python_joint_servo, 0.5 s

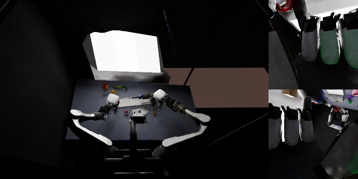R joints -36 -48 62 -25 27 -33, 448 -171 120, -11 56 -82, -86 -47 -21, 91, tips 25 133 70, 28 15 79, 19 75 5, 35 73 -7, 50 72 -24. L joints 51 -55 52 150 56 -97, 455 160 90, 22 -70 -68, 90 -13 42, 25, tips 39 -103 66, 38 -52 69, 19 -76 8, 34 -74 -5, 46 -74 -24. Camera -182 24 1294, 54 -1 -84, 0 -100 1
right.servo_j([-0.628, -0.839, 1.080, -0.439, 0.469, -0.568])
right.gripper.move(0.091)
right.move_thumb(0.025, 0.133, 0.070)
right.move_index(0.028, 0.015, 0.079)
right.move_middle(0.019, 0.075, 0.005)
right.move_ring(0.035, 0.073, -0.007)
right.move_little(0.050, 0.072, -0.024)
left.servo_j([0.898, -0.952, 0.906, 2.622, 0.985, -1.700])
left.gripper.move(0.025)
left.move_thumb(0.039, -0.103, 0.066)
left.move_index(0.038, -0.052, 0.069)
left.move_middle(0.019, -0.076, 0.008)
left.move_ring(0.034, -0.074, -0.005)
left.move_little(0.046, -0.074, -0.024)

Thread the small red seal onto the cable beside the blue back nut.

right.gripper.move(0.095)
right.move_thumb(0.025, 0.133, 0.071)
right.move_index(0.028, 0.016, 0.079)
left.servo_j([0.883, -0.985, 1.000, 2.575, 0.967, -1.855])
left.gripper.move(0.000)
